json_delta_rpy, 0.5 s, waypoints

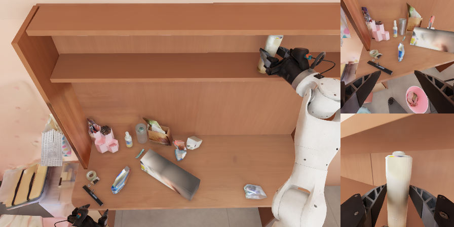R 693 -345 648, 91 42 -1, 42 -91 0, 44. L 348 293 105, 76 -24 -60, -28 -96 2, 80. Camera -1 -2 1178, 63 -1 -78, -1 -100 1

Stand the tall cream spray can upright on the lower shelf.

{"right": {"position": {"x": 0.6, "y": -0.6, "z": -1.3}, "rotation": {"roll": 0.2, "pitch": 0.4, "yaw": -0.4}, "grip": 0.88}}
